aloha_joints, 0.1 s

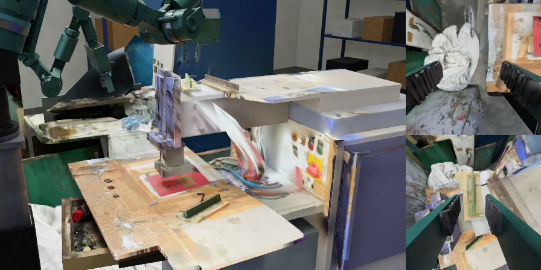R joints -22 100 76 -47 31 87 -35, 535 79 417, 16 53 -83, 96 -28 0, 35. L joints 57 84 -92 -121 -2 140 -14, 359 474 258, 25 2 -97, 2 -100 -2, 80. Camera -12 -1208 651, 39 86 -33, 91 -42 0
[0.998, 1.463, -1.603, -2.106, -0.030, 2.437, -0.238, 1.00, -0.381, 1.753, 1.325, -0.817, 0.545, 1.518, -0.616, 0.44]

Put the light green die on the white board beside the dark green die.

[1.005, 1.465, -1.602, -2.112, -0.028, 2.438, -0.239, 1.00, -0.378, 1.755, 1.325, -0.805, 0.545, 1.514, -0.617, 0.43]
